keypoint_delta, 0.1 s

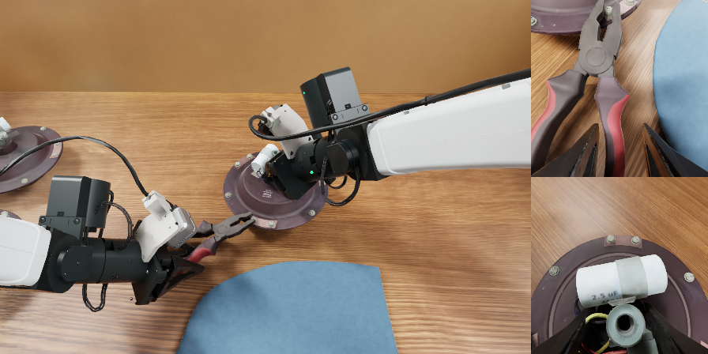R 13 444 413, -50 72 49, 68 -1 73, 39. L -118 498 277, 71 62 33, 46 -6 -88, 35. Camera 531, -1 74 67, 100 1 0

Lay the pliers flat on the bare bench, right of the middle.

R500500500505500506494500494 L499500500498501505502500496
